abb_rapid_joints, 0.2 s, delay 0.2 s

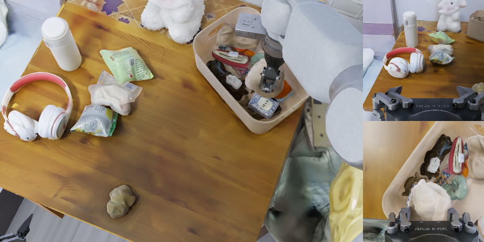R joints -138 -85 50 54 77 -25 -53, 635 -196 161, 5 -6 -100, 97 -23 6, 62. L joints 128 -72 -75 -136 -28 31 30, 302 347 188, 79 -20 -58, -24 -97 0, 102. Camera 148 -17 1156, 35 2 -94, 5 -100 0
T_ROB_R: MoveAbsJ [-137.9,-85.1,50.5,54.4,77.0,-25.0,-52.6], vmax, fine, tool0;
T_ROB_R: g_MoveTo 62.5;
T_ROB_L: MoveAbsJ [128.4,-72.3,-74.9,-136.3,-28.4,31.3,30.3], vmax, fine, tool0;
T_ROB_L: g_MoveTo 101.7;

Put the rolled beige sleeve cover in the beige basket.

T_ROB_R: MoveAbsJ [-144.8,-85.4,47.6,43.2,72.3,-18.4,-58.8], vmax, fine, tool0;
T_ROB_R: g_MoveTo 23.4;
T_ROB_L: g_MoveTo 101.8;
